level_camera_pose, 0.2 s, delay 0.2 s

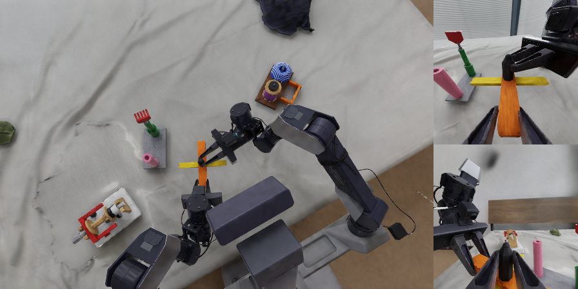R -40 882 144, -83 4 -55, -55 5 83, 19. L -44 916 77, -1 64 77, 100 -5 6, 26. Camera 1070, 0 98 21, 100 0 0
R490721286417504445445505583019 L489729269499564577600495506026

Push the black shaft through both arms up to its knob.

R490721286417504445445506583040 L489728269500564577600494505000
